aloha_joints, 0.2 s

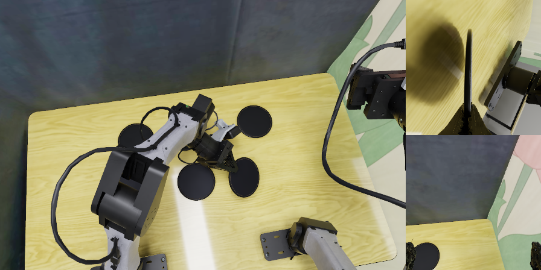R joints -22 62 97 -64 -6 -12, 260 -315 438, 84 -23 -48, -20 -97 12, 93. L joints -35 122 81 -56 55 2, 217 -93 73, -53 -63 -57, -30 -49 82, 3. Camera 67 22 824, 33 -6 -94, -18 -98 0
[-0.617, 2.126, 1.416, -0.969, 0.960, 0.042, 0.04, -0.392, 1.076, 1.699, -1.124, -0.105, -0.206, 0.99]

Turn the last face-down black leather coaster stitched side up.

[-0.718, 2.112, 1.496, -0.834, 0.890, -0.169, 0.00, -0.392, 1.076, 1.699, -1.124, -0.105, -0.206, 0.99]
